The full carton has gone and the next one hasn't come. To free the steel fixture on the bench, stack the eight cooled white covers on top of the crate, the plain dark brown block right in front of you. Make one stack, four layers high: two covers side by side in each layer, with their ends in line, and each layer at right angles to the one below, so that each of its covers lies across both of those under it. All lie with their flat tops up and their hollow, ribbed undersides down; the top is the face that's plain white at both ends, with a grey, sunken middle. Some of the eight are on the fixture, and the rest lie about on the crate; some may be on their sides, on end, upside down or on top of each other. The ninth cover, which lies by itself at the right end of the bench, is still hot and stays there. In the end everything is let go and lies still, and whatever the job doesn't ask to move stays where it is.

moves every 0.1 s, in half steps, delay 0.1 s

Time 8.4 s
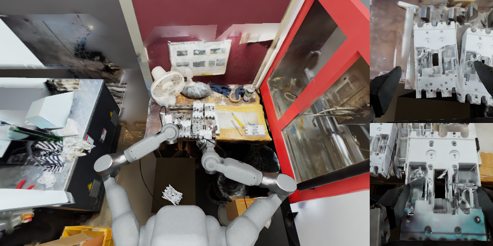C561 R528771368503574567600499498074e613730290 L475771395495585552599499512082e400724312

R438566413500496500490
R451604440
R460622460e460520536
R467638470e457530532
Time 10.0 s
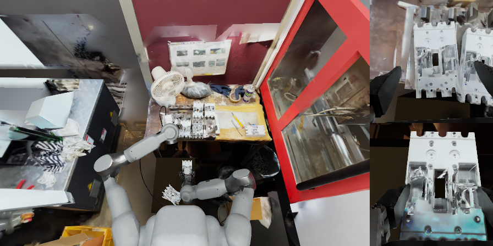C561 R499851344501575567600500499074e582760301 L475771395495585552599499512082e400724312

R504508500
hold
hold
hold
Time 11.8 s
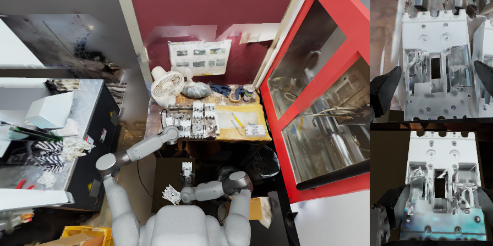C561 R499863345501574567600501499077e579765299 L474790402495585552599498512082e401724313

R501502498500500500507 L503506503500502500460
R501500498 L504504500500502500460
R500478500 L503502499499500502460e503480503
R501456498 L501502498499500502460e503476503
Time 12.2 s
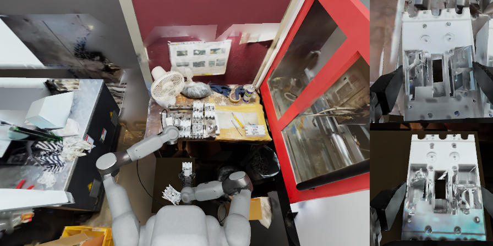C561 R499862344500574567600501499084e579764299 L474790402495585553599498512074e401722313

R504424510 L501480498499500502460
R509404521 L501458498
R517384543 L506426485
R523374556e554440504 L507406472
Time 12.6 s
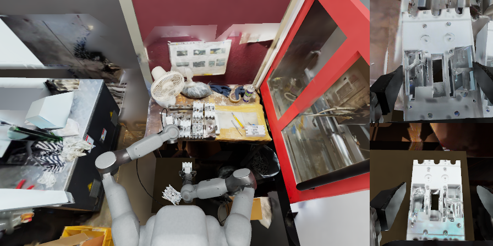C561 R500848347501574567600500499084e584757302 L474786401494586551599500513074e400718313

R529368567504498501500e556438499 L510424426503506499490e467446480
R528372565 L508450387501506498490e453452471
R529372567 L507476363499508502490
R528370569506500502500 L510484360499508502490
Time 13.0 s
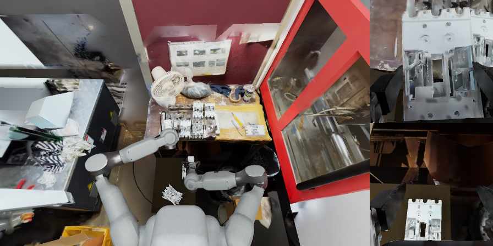C561 R507823359500575567600500500084e594744302 L474773385495586552599499512074e394710310

R530370570506500500500 L512506361499508502490
R529372567 L512522367500508500490e476474480
R528374569506498502500 L508572398497508501490e487488489
R531378568506498502500 L504610431499508504490
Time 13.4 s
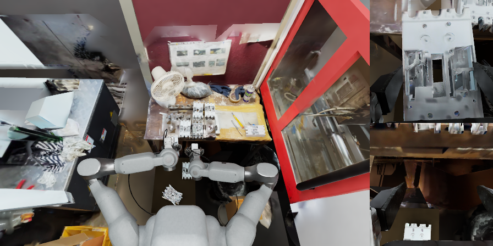C561 R513796374499573568600500501084e602729301 L476778357498585553600499507074e389710306

R530400555 L500638451497506503490
R524414548 L501646460495506502490
R517442533 L501648466493506502490e517544511
R516458526 L499648470493504502490e523546513
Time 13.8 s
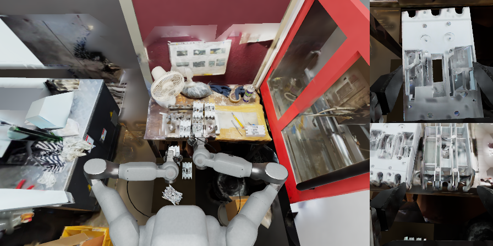C561 R517779382498572569600501501084e605721300 L477804351500585552600499503074e390719306

R508480512 L493646474496504505490
R506490507 L497648471496504505490
R504500501 L497642471495504502490
R504500501e502480501 L495636474
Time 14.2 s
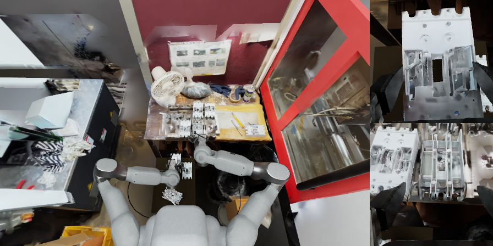C561 R518777384498572569600501501084e606719300 L478829348500586552600500500074e394729308

R504500501e502476501 L492614482
R506498502 L495596485497502503490e515560489
L496566494e509546488
L496548494
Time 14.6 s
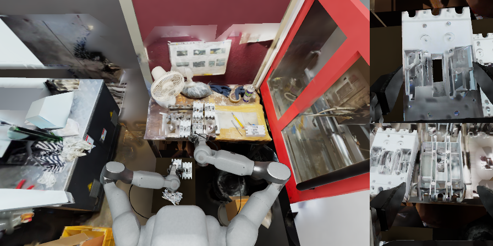C561 R518776384499572569600501501084e606717300 L477851344500587550600501498074e398741307

L502520501
Re500484500 L500508500
Re500486500
hold
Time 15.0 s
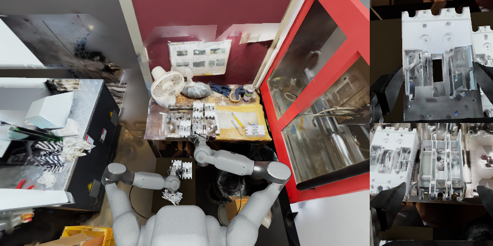C561 R518776384499572569600501501084e606716300 L477854345500587550600501498074e398743306

hold
hold
hold
hold
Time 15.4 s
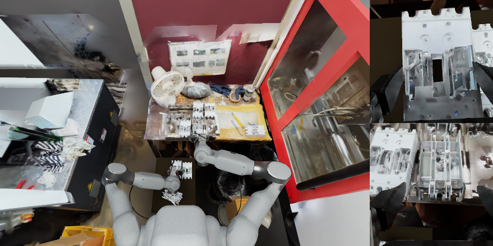C561 R518776384499572569600501501084e606715300 L477854344500587550600501498074e399743306

hold
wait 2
R500514511 L499510497
R503528520 L500520496
R506552533 L498534493
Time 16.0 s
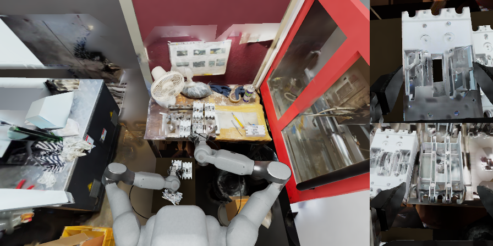C561 R518777386498572570600501501084e605716300 L477855345500586550600501498074e399744306

R505568541 L499540491
R505568536 L496536494
R505558532 L498530495
R502540522 L497520497500500500506
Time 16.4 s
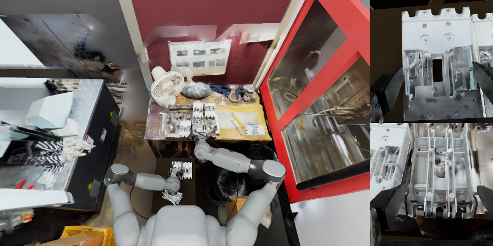C561 R519790394498572570600501501084e603720302 L477862344500587550600501498074e401747306

R503528514 L500516496
R500514506502500501460 L499508497499500502514
R497506501502500501460 L499504497497500501507
R499504497500500500460 Le494506493
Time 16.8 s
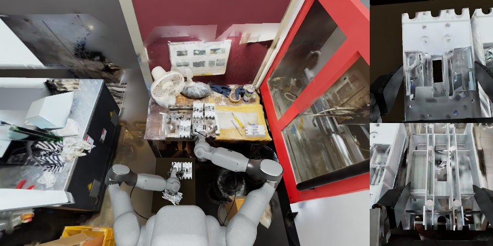C561 R519793396499571570600501501074e601722303 L477864344500587550600501498079e401748306

R499504497498500499460 Le494508493
R499484497498500499460 L496478499
R499464497 L497456497
R491438484503498508490 L504422501504504484500
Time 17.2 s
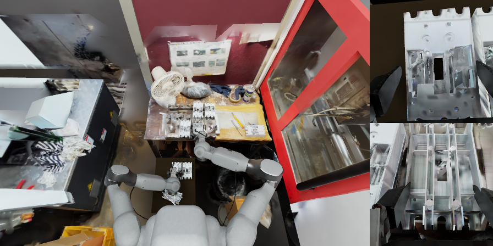C561 R519792395499572569600501501074e602722302 L477861343500587549600501498082e398747304

R486418471509496516490e539498468 L507402503506510468500
R472436431515494534490e564524435 L500394500507514449515
R457458397517492550490 L504392500509520435515e355446367
R450488371515488553490 L493400497509520433511e375458354
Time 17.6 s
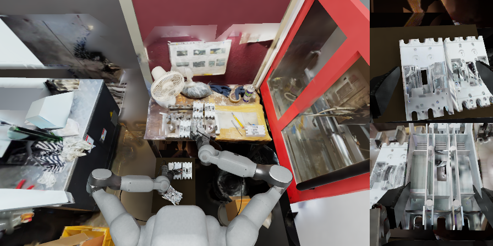C561 R516778387485565575598519503074e611723294 L480842344530580552595473488089e381737294

R449488372518488552490 L493406497509518433500
R449508372517488556490 L490414498509518433500
R451526375518488559490e537562401 L484418502509518435500
R457566392516490558490e516580420 L474430500508518436500
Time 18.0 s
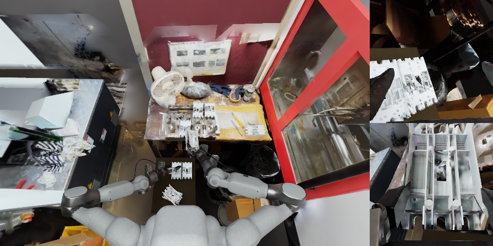C561 R506775364456539581582555517074e623732275 L481820343573549548566430471096e364731271

R461596409513490559490 L471438497510518437500
R469620432513492555490 L459482488509516439500e519564507
R474634447512492550490 L455518482506518440500e540598524
R476632456512494546490e434650439 L464554488504514452500
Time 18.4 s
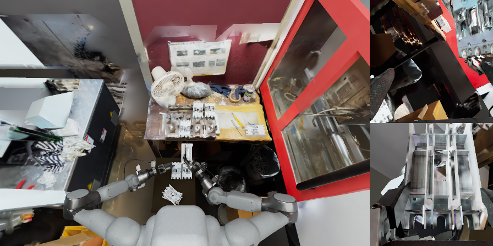C561 R496790347439504579548581533074e620751264 L477807340593503537520412458096e366738270

R482626463515496545490e413656420 L478568502504510463500
R490612472511498539490 L490556504501508475500
R495596481508500529490 L491544507502504484500
R496562490505500519490e431570447 L491524505501500492500e525542491
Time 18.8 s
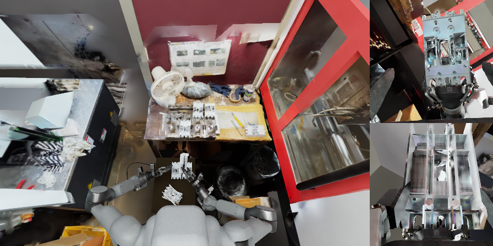C561 R491810338438476575518588543074e605777253 L474816339593477528492411454096e378757276

R495546491504500512490e445552448 L497514503e505522483
R507524498502504507490 L492502503
R505512504 L493502502
L496502500
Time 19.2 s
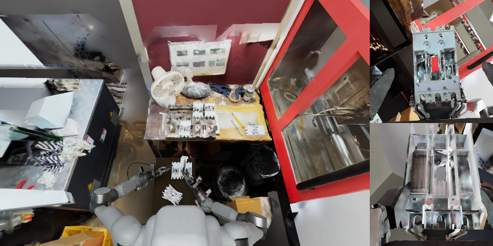C561 R490818336440469574511589545074e595787246 L474818339592474528490412454096e381762275

R499496502
R499496502
hold
hold
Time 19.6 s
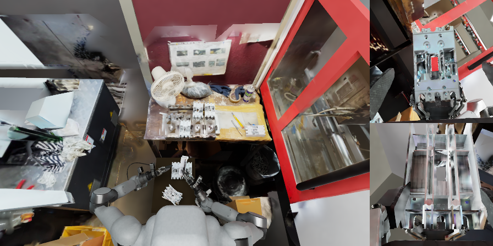C561 R490818337441469574511589545074e595787245 L474818339592475529490412454096e381762275

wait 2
L513500499
L526498500499502502500
L543494500
Re494506478 L555490502502504501500
Re491508473 L564488502e515518500
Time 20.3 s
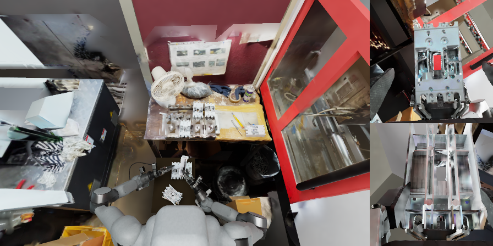C561 R490817337440469574510588546074e595787245 L481818339593476528491411455096e381763276

R504502500 L567488505e516520498
L555486507
L547486501
Re491508475 L532490502501502498491
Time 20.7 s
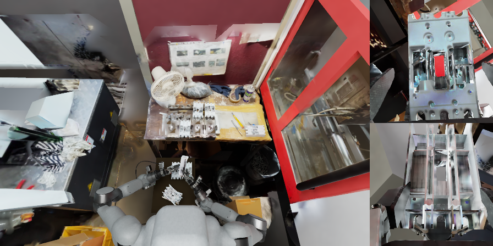C561 R490817337441469574510589545074e594788242 L491817340593477527491411455096e384765276

Re490508470 L523492503501502498491
L511494504502502501460e502508494
L503496503502500501460e499506491
L499496504501498498460
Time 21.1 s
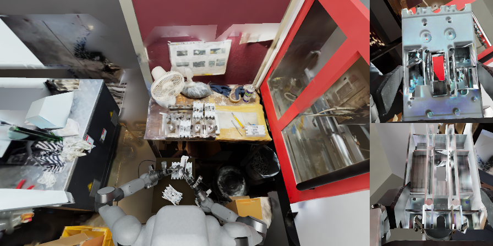C561 R490817337441469575511589545074e593788239 L495816340594476525490411455076e385766277

Re490508477 L499498504500498500460
R498500499503498499519e489508474 L499498502500500500460
R500500500500500500519 L501500503500500500460
R516506487500500500517
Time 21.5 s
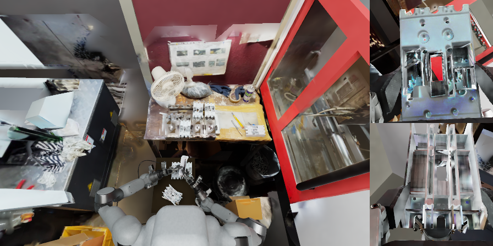C561 R490817337440468574510588546086e593789236 L494816340594476526490411455074e385767276

R533512472500500500506
R556526451498498495500
R569532439497498490500e535472439
R540536432499490465505e563450450 L499504502507504509490e496498499
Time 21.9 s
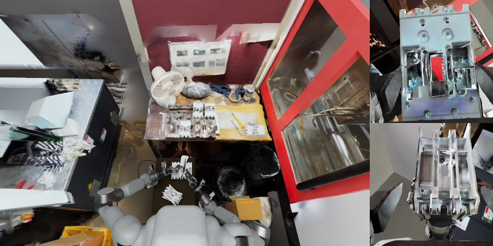C561 R497819330439469573511588546092e597785233 L494816340594476526490411455074e385766276

R505538429498482441505 L498510506512510518490e495488507
R480522443498478435500 L491510518521514528490
R457512451498476435500 L491516522531518536490
R445502461500476435500e549442511 L490518524536524544490
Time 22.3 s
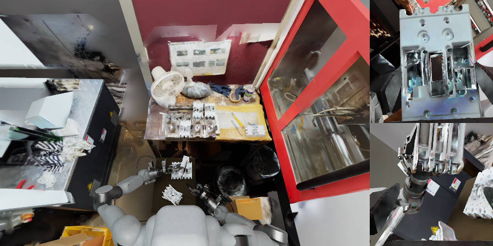C561 R498828316424501565541578547096e612772230 L495819341598489515499416445074e383763279

R442500462502474436500e532458511 L490524524540526550490
R444500467502476436500 L489520528542528551490
R446500472502476434500 L492518525541528553490
R445498472502476434500 L492518525541528553490
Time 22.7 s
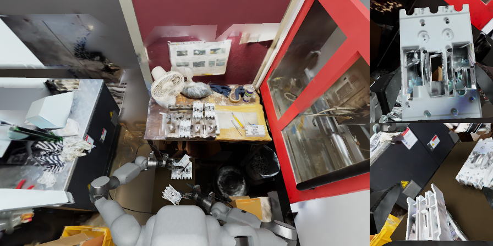C561 R487833308424541551565553555096e618765235 L493826345597525497513438422074e382751288

R444496473504476437500 L493516523542528551490e499446530
R443494475505478439500 L494520521540530550490e505452530
R447496481505478439500 L498516521541530549490
R456496487503482449500 L499518523541528549490
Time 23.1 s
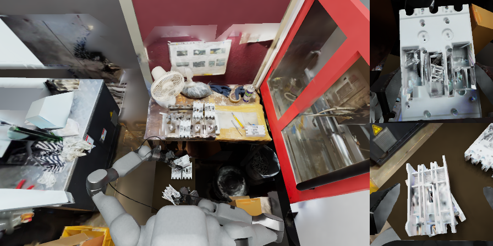C561 R477836299445574538572520566096e609774246 L490832349578562492513470406074e383740295

R464496499505486461500e416512669 L500522517537528547490
R480500507508488469500 L500528511530524538490
R485498516509492478500 L502532507524518531490
R493500512504496489500e470486559 L499538502512510518490
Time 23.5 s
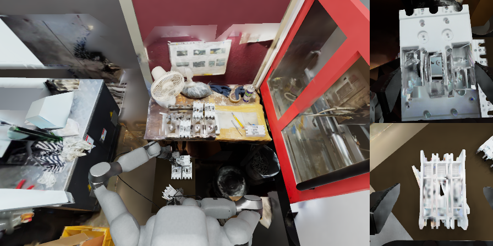C561 R470837295462587532568502573096e592780270 L489838354554584499501497400074e387732302

R498496521506500496500e490478546 L503534497503504503490
R504496523507502498500 L496524500
R499494519 L494514500
R498494516
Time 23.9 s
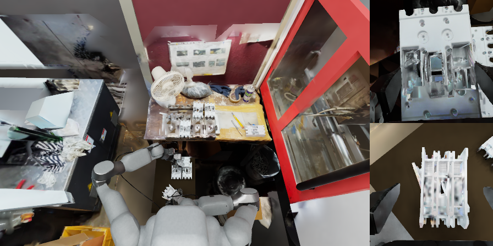C561 R470837295465588532567500574096e589778278 L489843353550587500498501400074e390733304

R500494517
R500496511
R500498506
R499498504
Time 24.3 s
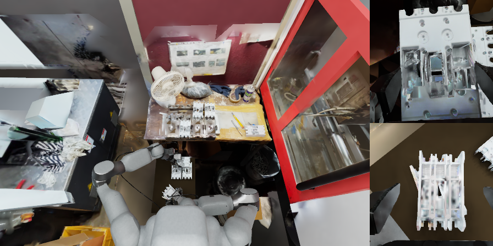C561 R470837296465587534567499574096e589778278 L489843354550587500498501400074e390733304

hold
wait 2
R498512506499500502500 L500510500
R496522509 L500522500
R497540514497500503500e504474534 L499534497499500502490
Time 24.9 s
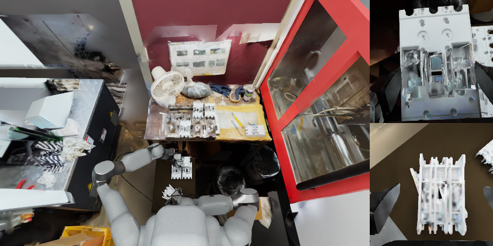C561 R469838297464587534567499574096e589778278 L489844354550587500498501400074e390733304

R494552515494500504500e502466544 L497540497
R497560525 L497536497
R494564521498500499500 L496530499499500504490
R489554511e483490526 L498520499499500502506
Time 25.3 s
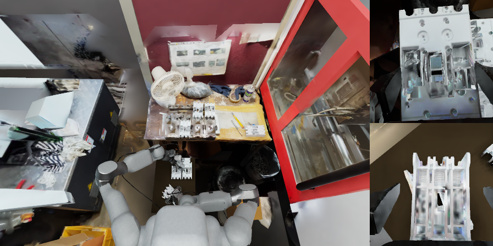C561 R467847300461587532567503574096e588774283 L489851354549587500498501400074e393737305

R494546509e481486531 L498512499
R494530509500500500490 L496508499499500502514
R498522506500500500490 L498504499499500502511
R499510504500500500460 L498500499500500500507
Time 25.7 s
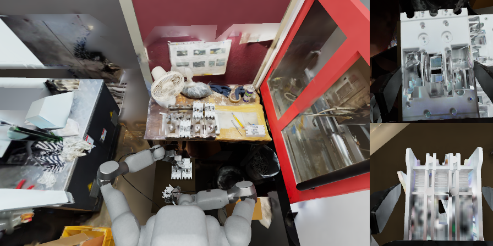C561 R465855302461587531568504574092e585773287 L490853354549587500498501400080e394738305

R500502500500500500460e493484523 L496500500
R501500498500500500460e492480527 L496480500
R501500498501498498460 L496460499
R501478498500498500460 L486436497496494490500
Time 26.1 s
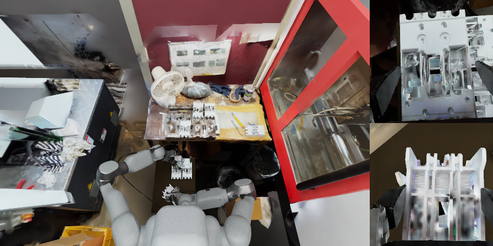C561 R465856302461587531568504573075e585771290 L489851353549587500498500400084e392737304

R501458498500500500460 L476422495490488477500
R509426510500502511490 L452432492483480461513
R517408517500502522490e567442505 L442440488477474450513
R548402541498504542490e631410464 L427462484473470448509
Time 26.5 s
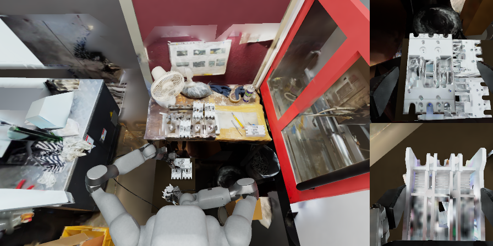C561 R466847302458585531568507573075e591767288 L485836351567574497507490401091e382734296

R566402550498504559490 L429470485473472448500e455542424
R595416564496508563490 L436474483473472448500e469548432
R590418561495508567490 L441474485473470448500
R583432574495510567490 L454480482472470450500
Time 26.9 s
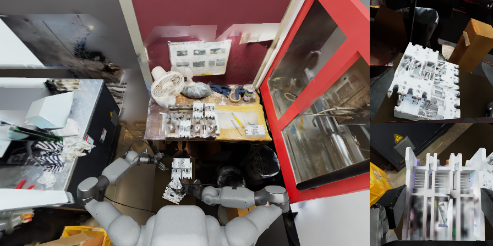C561 R479827311425559529558539571075e617749275 L473827348591541501517466408096e373742282

R574446579496510565490 L466484478472472450500
R555464584496510565490 L484488470473474448500
R539476591496510565490e468570505 L499492470473472448500
R518490591496510563490e441600518 L518494466473474448500
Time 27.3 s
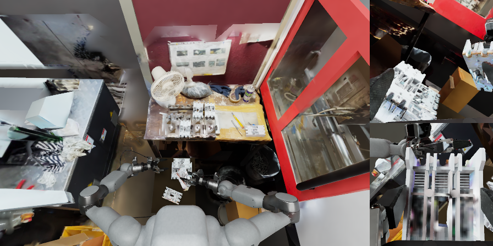C561 R490813326406516531534566567075e621748266 L468821344598506517517442420096e373752273

R508496594497510561490 L526494463474476451500
R502502581497508551490 L525498469479480460500e523564453
R502504572497508540490 L522498472484484466500e522556455
R502504550498506527490 L515494484487488473500
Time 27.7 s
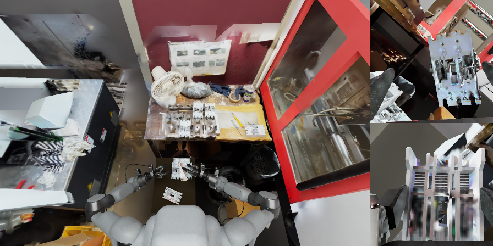C561 R490810341409477535505577563075e608767270 L472819338592478534507426433096e377764266

R501504535500506517490 L511498487491492484500
R503500520501504509490 L503496497497496492500
R500500511 L501496496
R500496504 L499498502
